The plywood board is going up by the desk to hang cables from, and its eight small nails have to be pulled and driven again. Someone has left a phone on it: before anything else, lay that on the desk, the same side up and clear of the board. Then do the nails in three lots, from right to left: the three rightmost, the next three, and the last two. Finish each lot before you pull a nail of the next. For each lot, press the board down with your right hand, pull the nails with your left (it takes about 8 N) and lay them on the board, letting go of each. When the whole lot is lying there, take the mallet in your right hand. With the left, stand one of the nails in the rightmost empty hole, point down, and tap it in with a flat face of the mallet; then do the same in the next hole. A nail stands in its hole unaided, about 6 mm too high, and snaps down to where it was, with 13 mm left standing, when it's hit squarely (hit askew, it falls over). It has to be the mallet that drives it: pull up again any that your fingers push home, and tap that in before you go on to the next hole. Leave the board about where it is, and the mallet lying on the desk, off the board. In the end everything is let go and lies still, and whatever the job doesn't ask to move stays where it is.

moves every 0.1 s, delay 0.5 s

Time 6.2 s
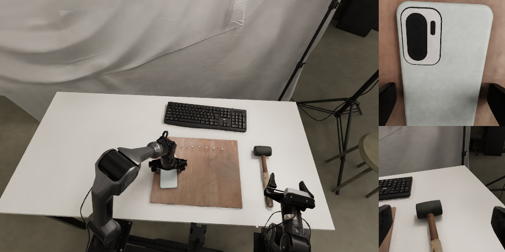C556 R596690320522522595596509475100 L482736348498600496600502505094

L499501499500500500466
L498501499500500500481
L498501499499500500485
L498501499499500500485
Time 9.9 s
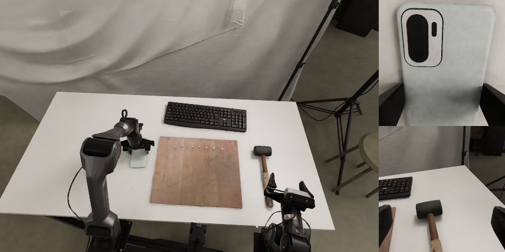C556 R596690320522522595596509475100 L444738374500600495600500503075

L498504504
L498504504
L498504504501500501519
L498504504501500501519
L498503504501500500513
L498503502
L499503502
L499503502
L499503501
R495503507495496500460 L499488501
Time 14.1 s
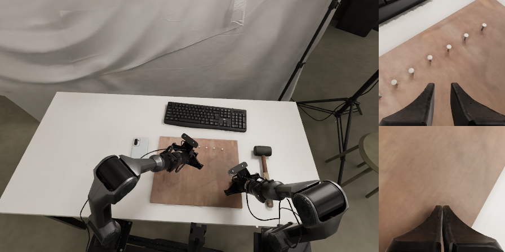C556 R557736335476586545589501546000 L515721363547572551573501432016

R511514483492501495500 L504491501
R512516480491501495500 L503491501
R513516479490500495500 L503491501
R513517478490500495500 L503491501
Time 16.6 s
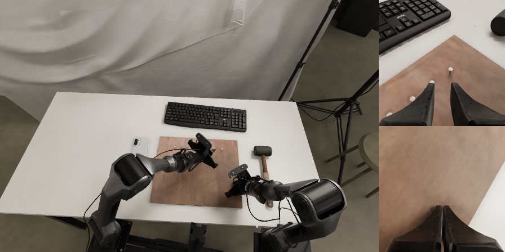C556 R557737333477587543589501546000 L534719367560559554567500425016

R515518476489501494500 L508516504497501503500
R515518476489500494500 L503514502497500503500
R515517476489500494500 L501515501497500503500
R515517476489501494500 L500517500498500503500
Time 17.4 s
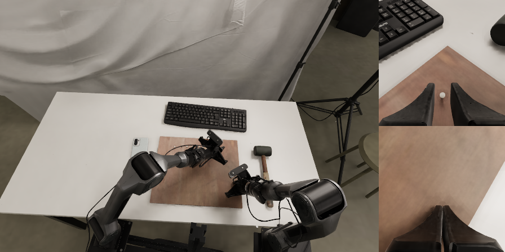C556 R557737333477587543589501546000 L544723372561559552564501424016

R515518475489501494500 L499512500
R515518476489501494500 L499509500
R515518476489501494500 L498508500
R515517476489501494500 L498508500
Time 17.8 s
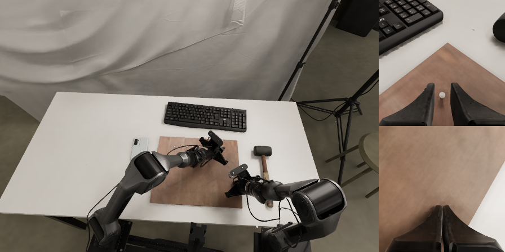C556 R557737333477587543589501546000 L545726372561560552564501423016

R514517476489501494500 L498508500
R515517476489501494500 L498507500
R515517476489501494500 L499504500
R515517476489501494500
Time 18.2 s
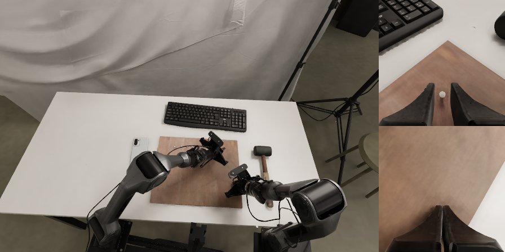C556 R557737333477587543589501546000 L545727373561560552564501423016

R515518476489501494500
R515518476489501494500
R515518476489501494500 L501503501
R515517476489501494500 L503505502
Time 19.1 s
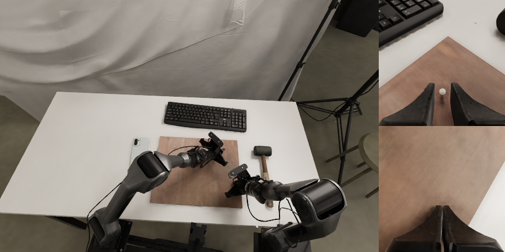C556 R557737333477587543589501546000 L546729373560561551564501423016

R515517476489501494500 L500504500
R514517476489501494500
R515517476489501494500
R515518476489501494500
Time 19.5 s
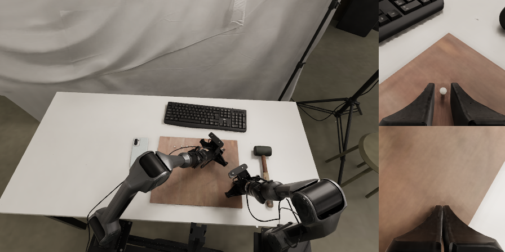C556 R557737333477587543589501546000 L546732373560562551564501423016

R515518476489501494500
R515517476489501494500
R514517476489501494500
R514517476489501494500
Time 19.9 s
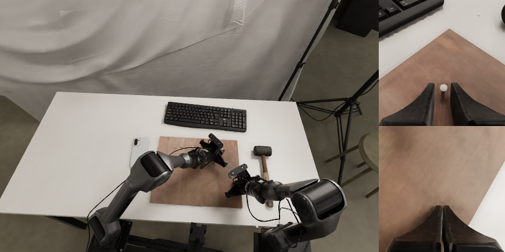C556 R557737333477587543589501546000 L546733373560562551564501423016

R515517476489501494500
R515517476489501494500
R515518476489501494500
R515518476489501494500
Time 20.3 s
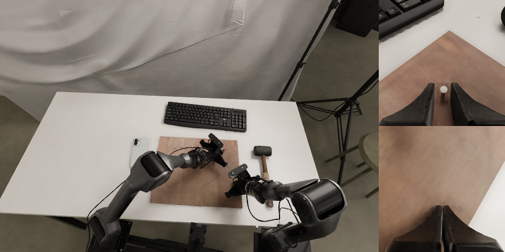C556 R557737333477587543589501546000 L546733373560561551564501423016

R515518476489501494500
R515517476489501494500
R514517476489501494500
R514517476489501494500
R515517476489501494500 L500500500500499500484
R515517476489501494500 L500500500500499500484
R515518476489501494500 L500500500500499500495
R515518476489501494500 L500500500499500500495
R515517476489501494500 L500500500499500500495
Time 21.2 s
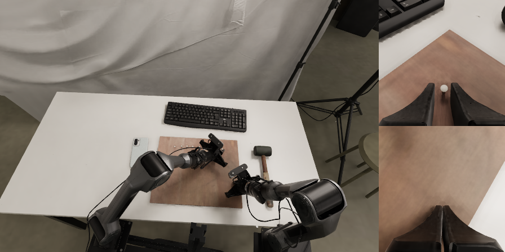C556 R557737333477587543589501546000 L546733373560562551564501423016

R514517476489501494500 L503491502501500498495
R515517476489501494500 L505482504503500496495
R515518476489501494500 L508470506506500494495
R515518476489501494500 L511459508508501491495
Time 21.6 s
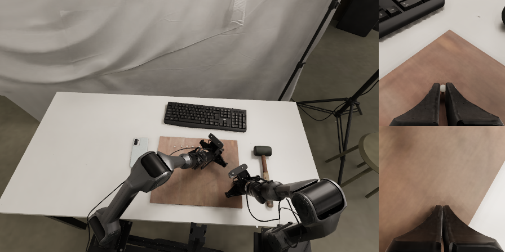C556 R557737333477587543589501546000 L546733373560561551565501424005

R514517476489501494500 L515444510510501488495
R514517476489501494500 L518430512513501485495
R515517476489501494500 L520419513515501483495
R515517476489501494500 L520423513514501483495
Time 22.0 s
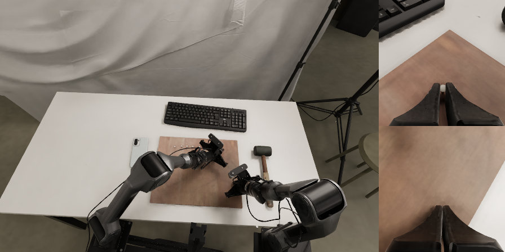C556 R557737333477587543589501546000 L546733373560561551565500424005

R514517476489501494500 L516434511513501486495
R515518476488501494500 L508466506506501493495
R515518475488501494500 L504481503504501496495
R515517476489501494500 L503485503503500497495
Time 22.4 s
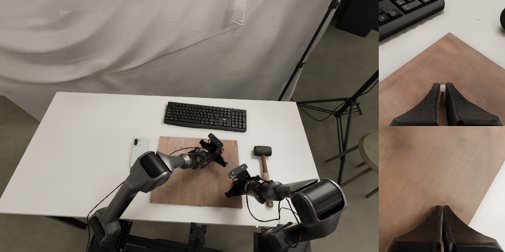C556 R557737333477587543589500546000 L547725374564555554565500424005

R515517476489501494500 L503486503502500498495
R515518476489501494500 L502487503
R515518476488501494500 L502488503
R515518476489500494500 L502490502
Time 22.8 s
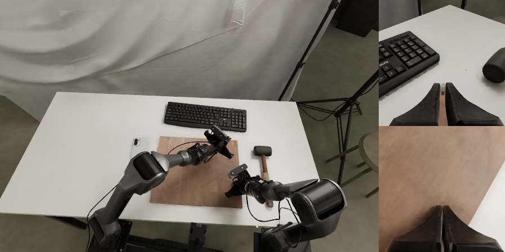C556 R557737333477587543589501546000 L551712376569543558564499423005

R515517476489501494500 L501494502
R515517476489501494500 L500497501
R515517476489501494500
R514517476489501494500
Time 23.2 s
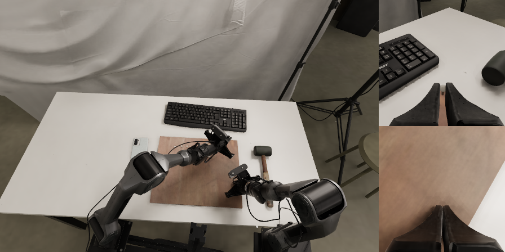C556 R557737333477587543589501546000 L552710376570541558564499423005

R515518476489501494500
R515518476489500494500
R514517476489501494500
R515517476489501494500
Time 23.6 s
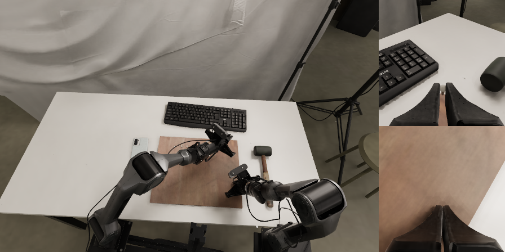C556 R557737333477587543589501546000 L552708376571540558564499423005

R515517476489501494500 L492497498493497502495
R514517476489501494500 L484494496486493505495
R515518476489501494500 L474494493481491507495
R515518476489501494500 L468496491479490507495
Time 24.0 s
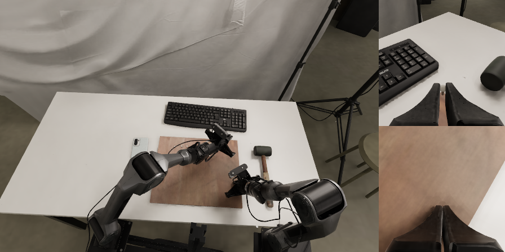C556 R557737333477587543589501546000 L552708376570541558564499423005

R514517476489501494500 L463502489478489507495
R514517476489501494500 L460507486477488508495
R514517476489501494500 L458514484476488508495
R514517476489501494500 L458518484475490507495
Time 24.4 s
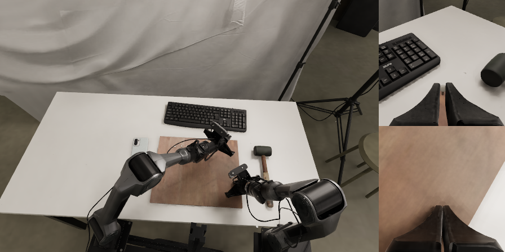C556 R557737333477587543589501546000 L548706376565550557568495427005

R515517476489501494500 L460521484475492506495
R515517476489501494500 L462523483474493505495
R515518476488501494500 L466526483474494504495
R515518476488501494500 L469527483473495503495
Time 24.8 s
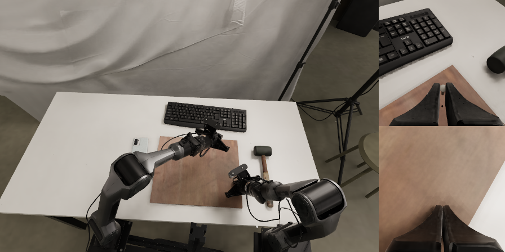C556 R557737333477587543589500546000 L537704374553568551577486438005

R515518476489501494500 L475528485473495501495
R514517476489501494500 L479530487473496500495
R514517476489501494500 L484534488473497498495
R514517476489501494500 L487537489473498497495
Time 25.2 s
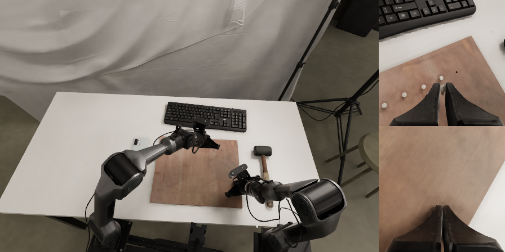C556 R557737333477587543589500546000 L524709371544582535584476451005

R515517476489500494500 L492537490474499496495
R514517476489500494500 L495535491477499495495
R515518476489501494500 L498529492482500496495
R515518476489501494500 L500519493477479498495
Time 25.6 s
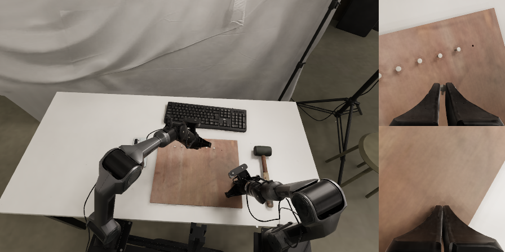C556 R557737333477587543589501546000 L516716369542590514587465464005

R515517476489501494500 L501510494471459500495
R514517476489501494500 L501506495465443502495
R514517476489501494500 L501506496463438503495
R515517476489501494500 L501506496462437504495
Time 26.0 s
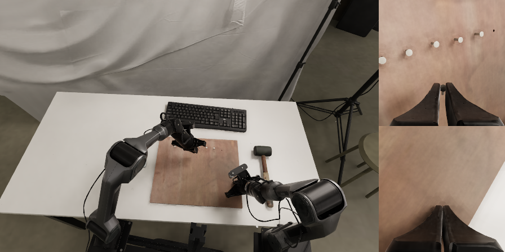C556 R557737333477587543589500546000 L513728368545589492586454479005

R515517476489501494500 L500506496462437504495
R515518476488501494500 L500507495462437504495
R515518476488501494500 L499508495462437504495
R515517476489501494500 L501514495473457503495
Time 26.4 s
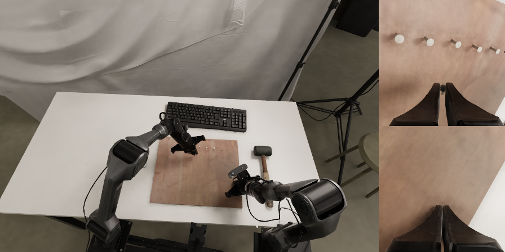C556 R557737333477587543589500546000 L511729368547588490584459535005

R515517476489501494500 L502518495485478502495
R515518476489501494500 L503520495493493501495
R515518476488501494500 L504519496496498500495
R515517476489501494500 L505518495497499500495
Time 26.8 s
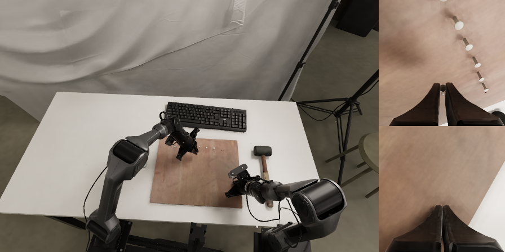C556 R557737333477587543589501546000 L510729367548587491537489592005

R515517476489501494500 L506517495
R515517476489501494500 L505517496
R514518476489501494500 L505517495
R515518476489501494500 L504514495
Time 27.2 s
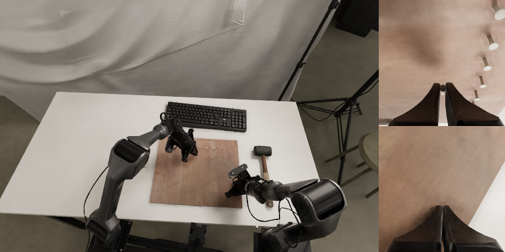C556 R557737333477587543589501546000 L509732366548587490519501598005

R515517476489500494500 L503512495
R514517476489501494500 L503510495
R515517476489501494500 L503509495
R515518476489501494500 L503509495
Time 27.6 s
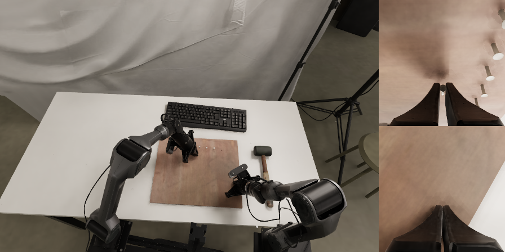C556 R557737333477587543589501546000 L510735366548587490518501598005

R515518476489501494500 L503509495
R515517476489501494500 L502507495
R514517476489501494500 L501505497
R514517476489501494500 L500505497
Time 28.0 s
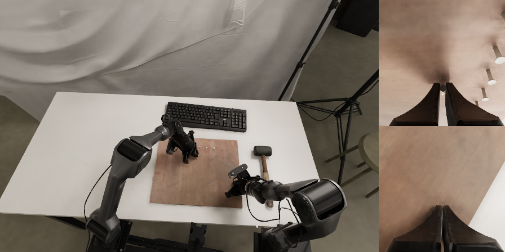C556 R557737333477587543589501546000 L510736366548587490518501598005

R515517476489501494500 L499504497
R515517476489501494500 L499504497
R514518476489501494500 L499504497
R515518475488501494500 L499504497
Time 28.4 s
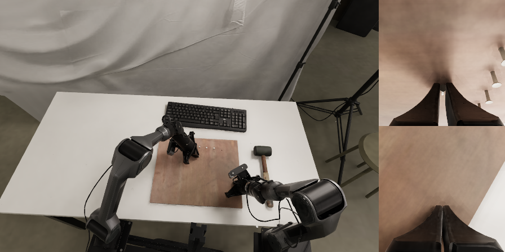C556 R557737333477587543589501546000 L511737366548587490518502598005

R515517476489501494500 L499504497
R515517476489501494500 L499504498499500501514
R515518476489501494500 L499504498499500501511
R515518476489501494500 L499503498499500500507
R515517476489501494500 L498504499
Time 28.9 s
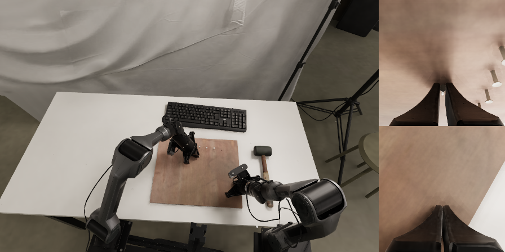C556 R557737333477587543589501546000 L511737366549587490518502598005

R514517476489501494500 L498504499
R514517476489501494500 L497503499
R515518476489500494500 L497499499
R515518476489500494500 L497494499
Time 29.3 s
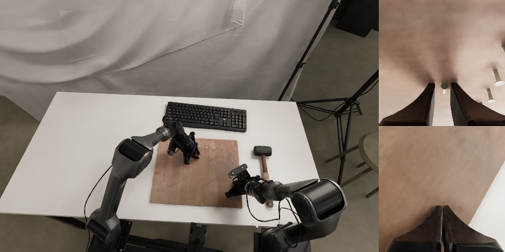C556 R557737333477587543589501546000 L512737365549587489518502598015

R515517476489501494500 L497486499
R514517476489501494500 L497478500
R515517476489501494500 L497479500512520499500
R515517476489501494500 L499481501524541497500
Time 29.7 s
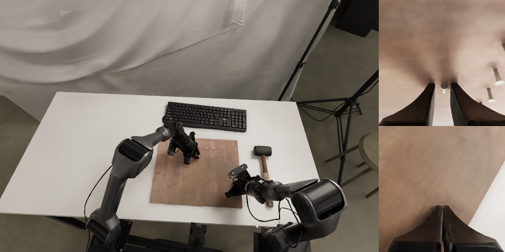C556 R557737333477587543589501546000 L512737365549587489518502598015

R514517476489501494500 L500483502533558495500
R515518476489501494500 L500485502535563495500
R515518476488501494500 L500485502536564495500
R514517476489501494500 L500485502536564494500
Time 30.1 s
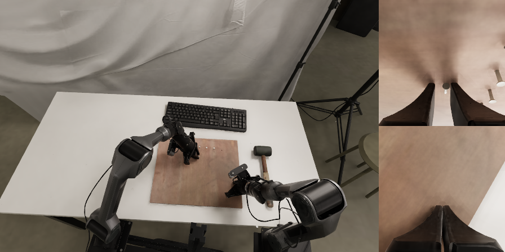C556 R557737333477587543589501546000 L511736365548587488521502598015

R515517476489501494500 L500485502537565494500
R515517476489501494500 L500485502537565494500
R515518476489501494500 L501481503532545500500
R515518476489501494500 L501478505527525505500
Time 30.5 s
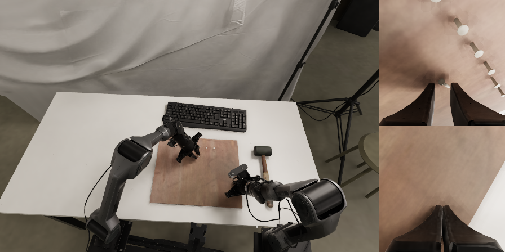C556 R557737333477587543589500546000 L512735366546588487574469560015

R514517476489501494500 L504476508526510507500
R514517476489501494500 L505475511526505507500
R514517476489501494500 L507476512526504505500
R515517476489501494500 L509477514526504504500
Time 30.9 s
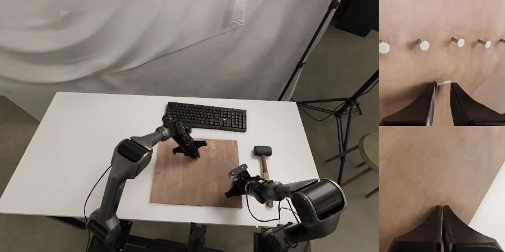C556 R557737333477587543589501546000 L514733365543590489588455482015

R515517476489501494500 L512478515526504502500
R514518476489501494500 L514478516527505501500
R515518476488501494500 L517478517527506499500
R514517476489501494500 L519479517526507498500
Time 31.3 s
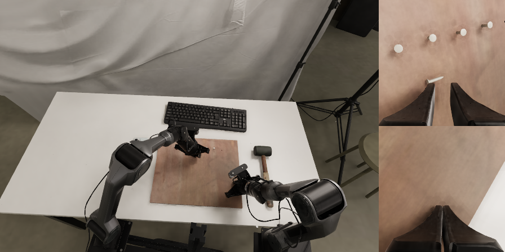C556 R557737333477587543589501546000 L516730366536593506588468465015

R515517476489501494500 L522480517525509495500
R515517476489501494500 L524481517524510493500
R514518476489501494500 L524485517524511492500
R514518476489501494500 L523490516524511493500
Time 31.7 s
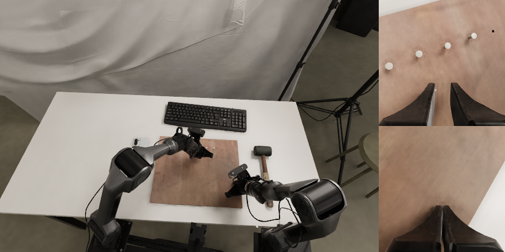C556 R557737333477587543589500546000 L521728367534590528586482453015

R514517476489500494500 L520495514523512493500
R514517476489501495500 L518497513523512493500
R515517476489501495500 L514499511516508493500
R515517476489501494500 L511500509509505495500
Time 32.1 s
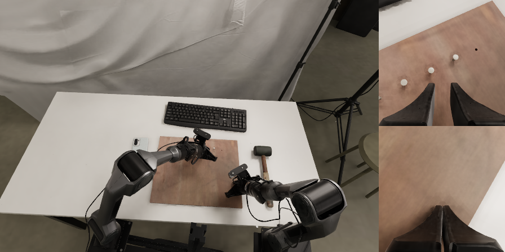C556 R557737333477587543589500546000 L528726370545577546578491438015

R515517476489501494500 L508498508505502496500
R514517476489500494500 L507496508503500497500
R514518476489500494500 L508493509503500497500
R515518476489501494500 L509491509503500496500
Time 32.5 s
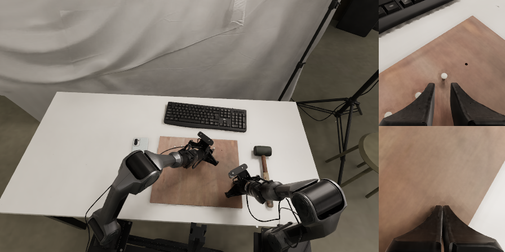C556 R557737333477587543589501546000 L533730371554565553570500428015

R515517476489501494500 L508490509503500496500
R514517476489500494500 L507492508503500497500
R515517476489501494500 L506495508
R515517476489501494500 L505495507
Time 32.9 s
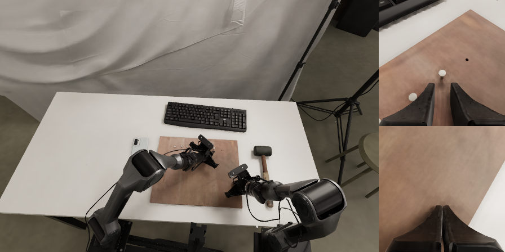C556 R557737333477587543589501546000 L534734372555565553569501427015

R514517476489500494500 L504495506
R515518476489501494500 L503495505
R515518476489501494500 L502495504
R515517476489500494500 L502495504
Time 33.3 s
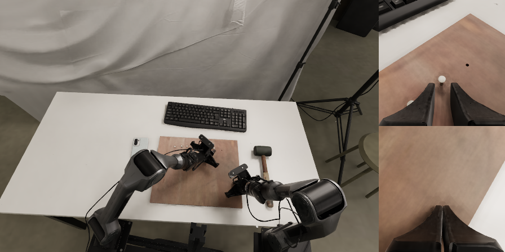C556 R557737333477587543589501546000 L535734373557562554569501427015

R514517476489501494500 L502495504
R515517476489501494500 L502495504
R515518476489501494500 L501496503
R515518476489501494500 L500496502
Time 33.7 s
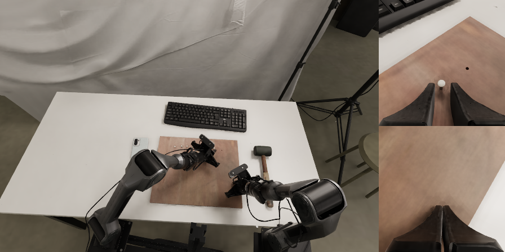C556 R557737333477587543589501546000 L536734373557562554569501427015

R515517476489501494500 L501496501
R514517476489501494500 L501496501
R514517476489501494500 L501497501
R515518476489501494500 L501497500
